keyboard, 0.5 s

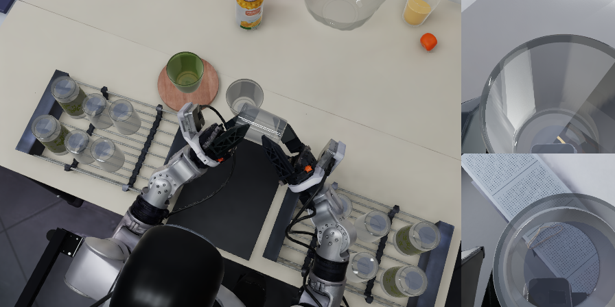R 70 749 272, -57 -47 67, 31 64 71, 69. L 30 748 292, 69 -66 30, -30 -63 -71, 59. Camera 1020, 0 95 30, 100 0 0

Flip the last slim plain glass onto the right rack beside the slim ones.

R> f1 x55 L> a2 f2 z23
